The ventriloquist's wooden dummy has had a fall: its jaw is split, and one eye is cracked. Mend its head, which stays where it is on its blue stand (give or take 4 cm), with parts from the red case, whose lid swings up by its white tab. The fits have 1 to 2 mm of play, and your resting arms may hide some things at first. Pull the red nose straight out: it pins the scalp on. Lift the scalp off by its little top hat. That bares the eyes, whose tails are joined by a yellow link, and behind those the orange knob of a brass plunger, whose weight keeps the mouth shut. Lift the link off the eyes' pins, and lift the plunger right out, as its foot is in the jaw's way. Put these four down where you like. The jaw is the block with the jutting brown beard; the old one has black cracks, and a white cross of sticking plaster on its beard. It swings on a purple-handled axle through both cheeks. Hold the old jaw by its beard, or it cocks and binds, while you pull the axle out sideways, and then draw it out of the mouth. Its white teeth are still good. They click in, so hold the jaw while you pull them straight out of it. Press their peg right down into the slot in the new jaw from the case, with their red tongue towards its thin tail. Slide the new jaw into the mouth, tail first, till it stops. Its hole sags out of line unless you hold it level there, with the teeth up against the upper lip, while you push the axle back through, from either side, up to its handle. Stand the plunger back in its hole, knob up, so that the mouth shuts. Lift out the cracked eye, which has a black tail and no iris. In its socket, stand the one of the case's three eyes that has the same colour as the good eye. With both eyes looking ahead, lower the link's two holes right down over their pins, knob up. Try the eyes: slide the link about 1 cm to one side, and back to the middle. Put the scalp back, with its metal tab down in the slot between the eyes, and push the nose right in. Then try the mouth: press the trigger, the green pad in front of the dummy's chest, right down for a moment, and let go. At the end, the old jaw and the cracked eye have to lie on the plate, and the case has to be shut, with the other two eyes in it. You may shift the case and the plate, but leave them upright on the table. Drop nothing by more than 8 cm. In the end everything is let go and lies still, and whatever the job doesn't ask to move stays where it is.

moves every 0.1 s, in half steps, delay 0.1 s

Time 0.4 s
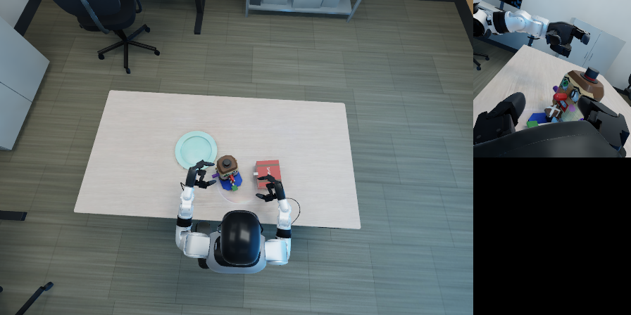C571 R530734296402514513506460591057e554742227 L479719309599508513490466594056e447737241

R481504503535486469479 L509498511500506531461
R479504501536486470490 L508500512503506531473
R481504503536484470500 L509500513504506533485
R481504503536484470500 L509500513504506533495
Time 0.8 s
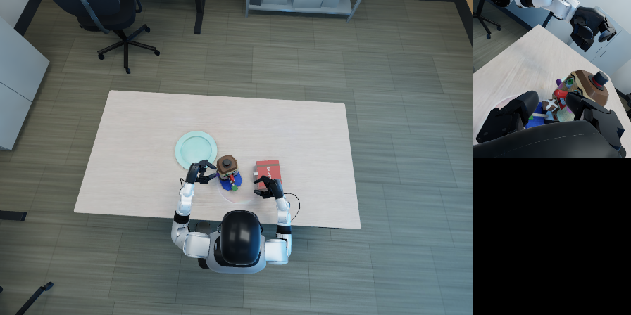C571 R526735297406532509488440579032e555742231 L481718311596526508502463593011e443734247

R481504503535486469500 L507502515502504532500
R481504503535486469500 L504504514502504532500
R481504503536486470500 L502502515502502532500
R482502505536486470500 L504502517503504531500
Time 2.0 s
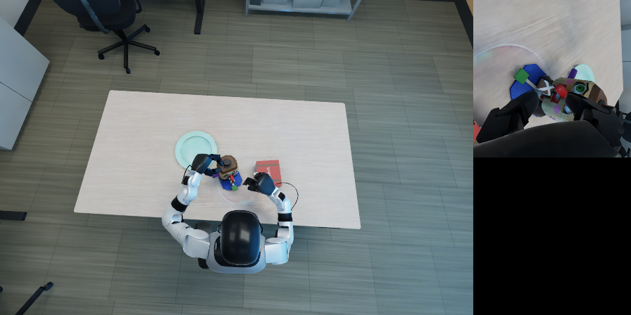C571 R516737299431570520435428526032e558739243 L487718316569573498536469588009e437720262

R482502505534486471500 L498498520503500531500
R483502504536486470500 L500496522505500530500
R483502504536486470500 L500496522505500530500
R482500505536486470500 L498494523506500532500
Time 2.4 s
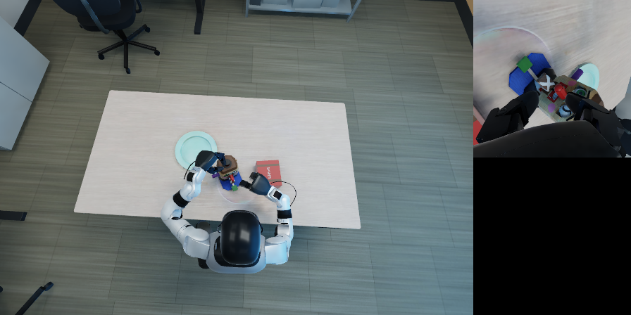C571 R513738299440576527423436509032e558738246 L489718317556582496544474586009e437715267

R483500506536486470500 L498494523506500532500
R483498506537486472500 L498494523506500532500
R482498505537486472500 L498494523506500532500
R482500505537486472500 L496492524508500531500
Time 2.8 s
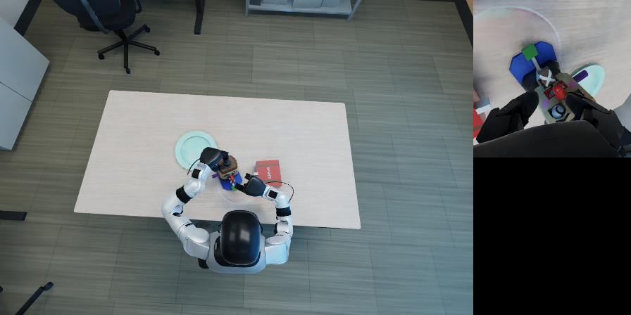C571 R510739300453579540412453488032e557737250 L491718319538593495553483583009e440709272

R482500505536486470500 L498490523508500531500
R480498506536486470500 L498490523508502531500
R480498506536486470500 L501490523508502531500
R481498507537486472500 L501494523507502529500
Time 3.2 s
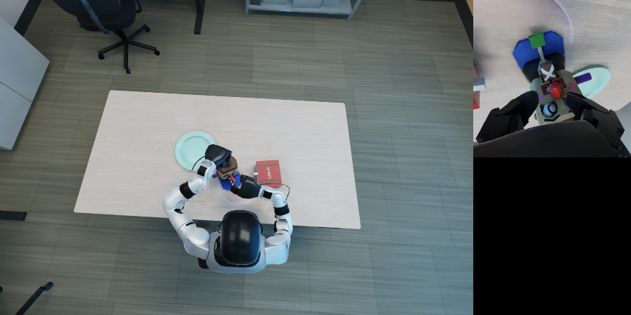C571 R506740300463577552407474473032e557736253 L492719321519598496560492580009e442705276

R481500507537486472500 L502496522508502528500
R483506513528490480500 L498504520508500521500
R484510520519494488500 L497508518509498513500
R488512522512498492500 L496506517507496507500
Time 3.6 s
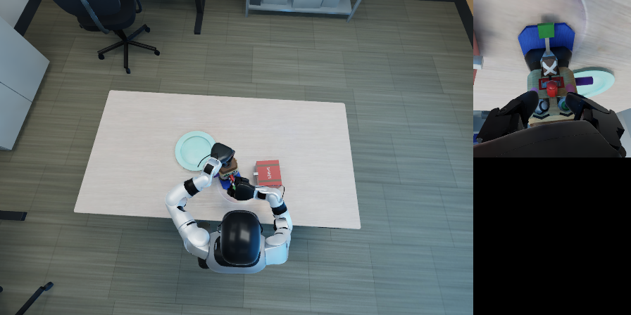C571 R504741302469572562408492463032e557734255 L493722322505600496564500577009e445703278

R490510521508498495500e511484517 L496502517507496503500
R491506520508498497500e515480516 L496498517508496502500
R492504517506498498500 L495498515508496502500
R487502513504498502500 L497496514508496502500
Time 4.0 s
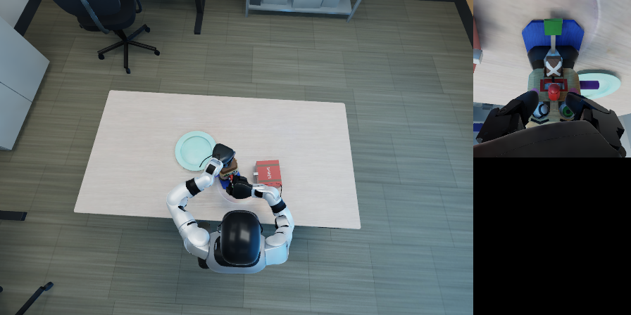C571 R502744304471571564408498461032e558732257 L494725323502600497564501577009e446704279

R492502517507500500500 L497496514507496500500
R494500516507500500500e510482515 L496494517507496500500
R497494514e513482513 L495490515507494500500
R498492508 L495486515506494498500
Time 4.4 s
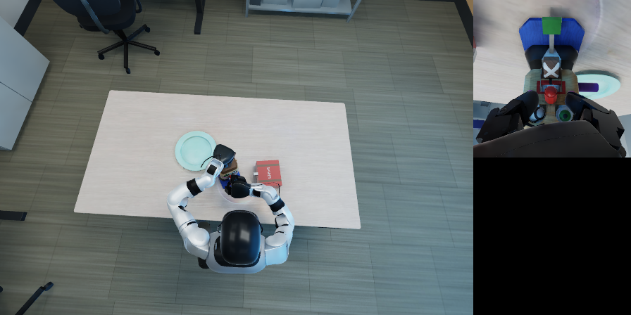C571 R502746306473570566408502460032e558731259 L494726323500600497565502576009e446705279

R494490506 L495484515506494498500
R498488508 L496484512506496498500
R498488508 L496484512506496498500
R499490506 L496484512506496498500
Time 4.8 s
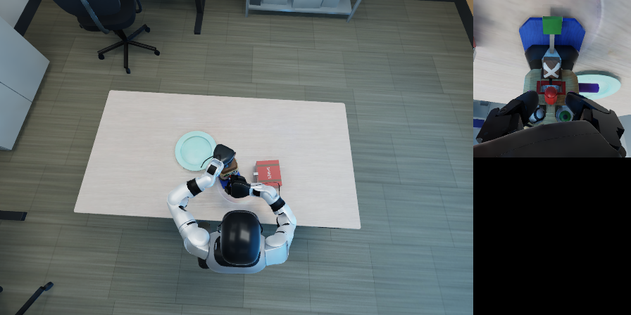C571 R501746306471570566408501460032e559730259 L494726323500600497564502576009e446705279

R500492504 L496484512506496498500
R500494504 L498486508505496497500
R499496503 L499490506
L499494503
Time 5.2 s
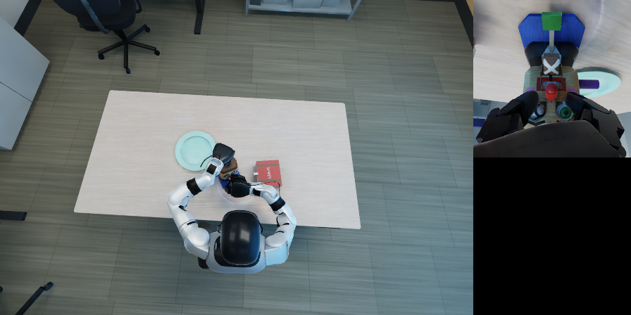C571 R501745306471569566408500460032e559730260 L493725324501600500563500578009e446704279

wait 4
L500504500
L499510503501498502500
L499512503
L498516501
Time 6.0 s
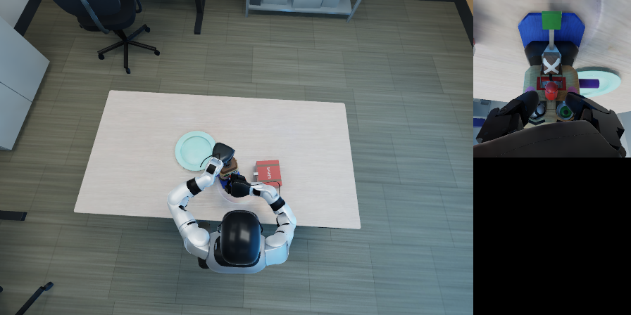C571 R501745306471569566408500460032e559730260 L493725325501600501562498578009e446705279

L497518499
L499518498
L499516498
L499516498
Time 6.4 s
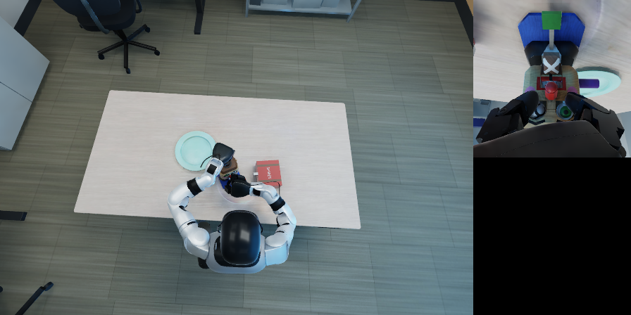C571 R501745306471569566408500460032e559730260 L493726325501600501562498578009e446705279

L499518498
L499518498
L498522497
L500500500500500500500
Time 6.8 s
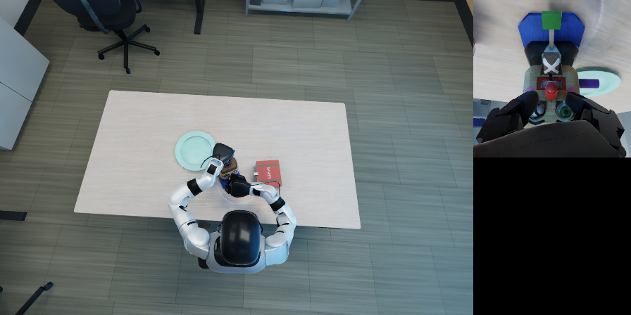C571 R501745306471569566408500460032e559730260 L493726326501600503562497578009e446706279

hold
hold
hold
hold
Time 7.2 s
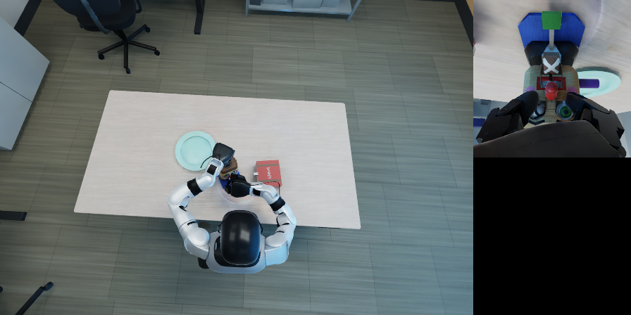C571 R501745306471569566408500460032e559730260 L493726326501600503562497578009e447706279

R499506503 L500494500500500500540
R498510508 L500484500500500500540
R496514512500498500500 L500486500500500500533
R496516512e505484516 L499492498500500500522
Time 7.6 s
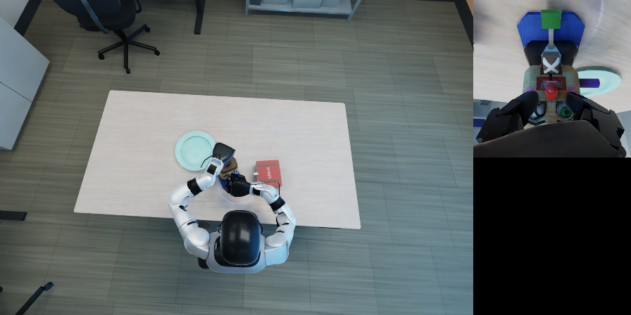C571 R500745308470569566408499460032e559729260 L493725326501600503562497578031e447705279

R496518512e508480516 L499500498497500499515
R496520509 L499500498499500498511
R493516504 L501510497497500499508
R498512504 L499518498497500499507
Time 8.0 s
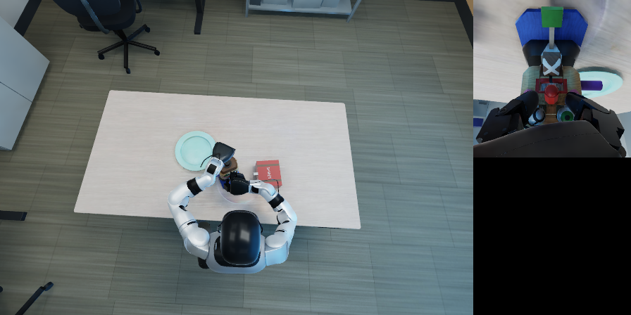C571 R500748309470569566409499460032e559727263 L493725326501600503562497578040e447705279

R498506504 L498522497497500499506
R500506504e506484510 L500524496497500502505
R500506504e509482511 L500524496497500502505
R498508501 L501524497497498502505
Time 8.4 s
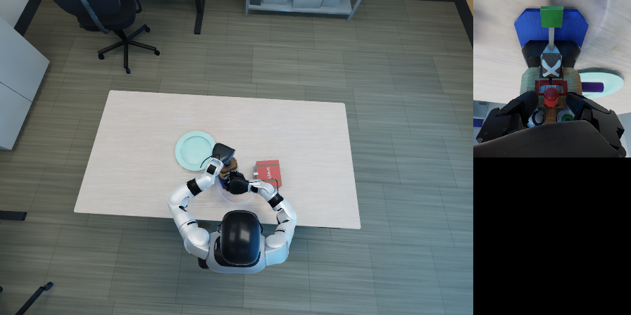C571 R500748311471568567409500459032e559727263 L493727325501600501562498579042e446706279

R497508499 L499524498498498501505
R501506502 L499520498498498501505
L497514499498500501505
L500508500498500501505
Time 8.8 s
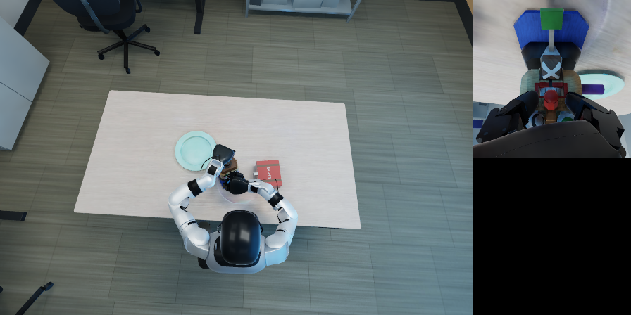C571 R499749310470569566409499460032e559726264 L493730325501600500561499579042e447707278

L500506500498500501505
L499506498500500500505
L499506498500500500505
L501504497
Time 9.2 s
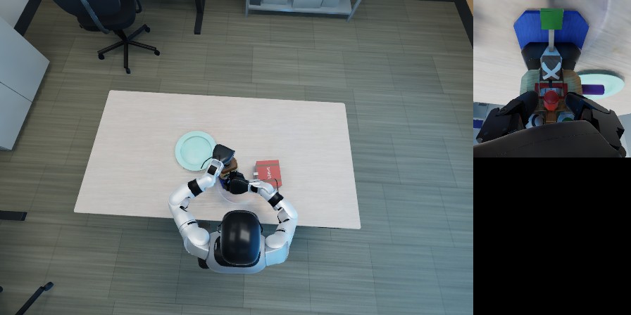C571 R499749310470569566409499459032e559726264 L493730325501600500561499579042e447707278

hold
hold
hold
hold
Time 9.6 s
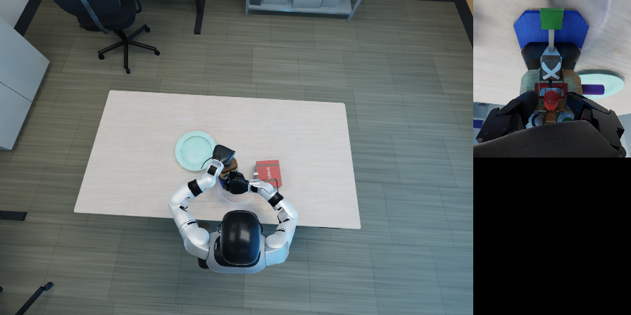C571 R499750310470569566409499459032e559725264 L493730325501600500561499579042e446708278

R500500500499500498470 L500500500500500500460
R500498500500500500470 L500500500500500500460
R500500500498500501480 L500500500500500500467
R500500500498500501488 L500500500500500500477
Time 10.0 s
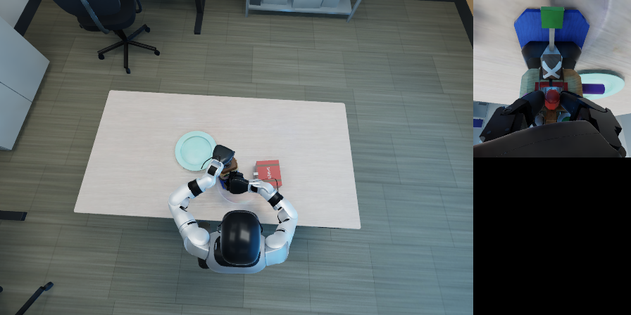C571 R499749311470569566409500459017e559725264 L493730325501600500561499579028e446708278

R500500500498500501488 L500500500500500500477
R500500500498500501488 L500500500500500500477
hold
hold
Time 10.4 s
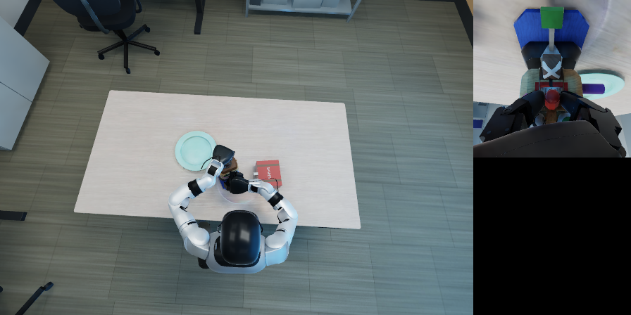C571 R499749311470569566409499459017e559725264 L493730325501600500561499579028e446708278

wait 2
R506500487
R512500474
R515500464
R514498463e532492480
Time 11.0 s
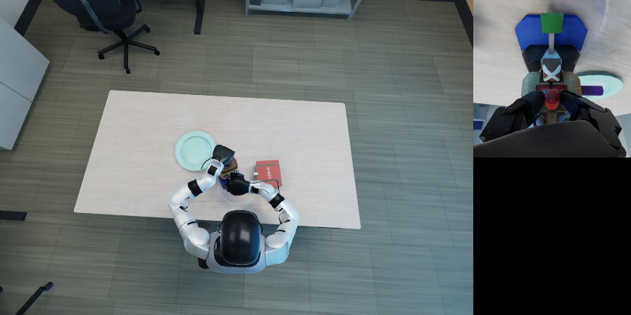C571 R501750307470570565409499459017e562726262 L493731325501600500561499579028e446708278

R515496464e532490480
R512496464
R514502463501502502490 L500476500
R520508461500506500490 L500452500
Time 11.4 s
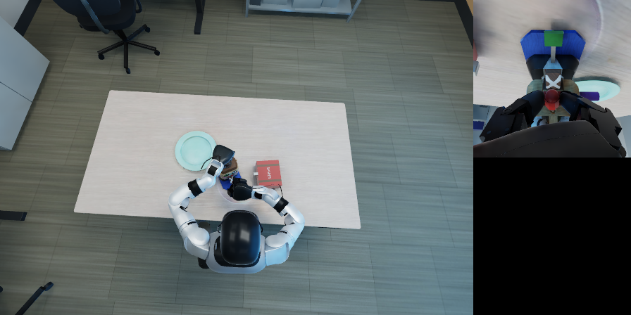C571 R504750302471570565409499460016e566725259 L493730325501600500561499579028e447707278

R528512466500508500490 L502432499
R530510469503508501490 L502426499
R530508476504510500490 L484430486498496497490
R528506480503510501490 L467430478495494496490
